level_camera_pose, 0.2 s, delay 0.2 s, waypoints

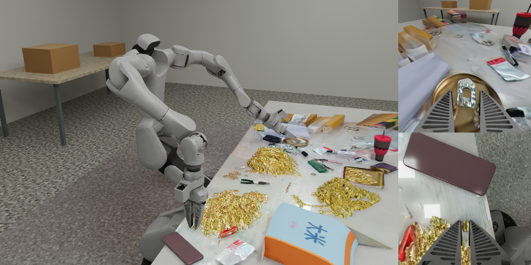R -20 833 1240, 0 100 0, -84 0 54, 16. L 587 822 2133, 79 60 9, 12 -1 -99, 59. Base. Camera 849, 0 34 94, 100 0 0
R495708560500600500416500554016 L647706783579560509512499401059 B500500500

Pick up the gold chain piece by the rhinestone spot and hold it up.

R493708559500600500416500555014 L647706783579560510513500401060 B499500500
